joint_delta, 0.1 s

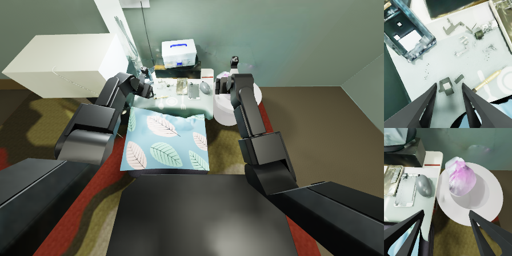R joints -26 0 13 -85 0 -13 69, 676 -139 103, 67 0 -74, 0 -100 1, 87. L joints 42 -19 -15 48 23 -24 -59, 726 275 17, 43 -18 -88, -37 -93 1, 50. Torso joints 320. Base. Camera 218 26 514, 50 1 -87, 0 -100 -1

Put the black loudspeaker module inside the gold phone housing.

R500500500500500500500501 L501499499495499497507499 B500500500
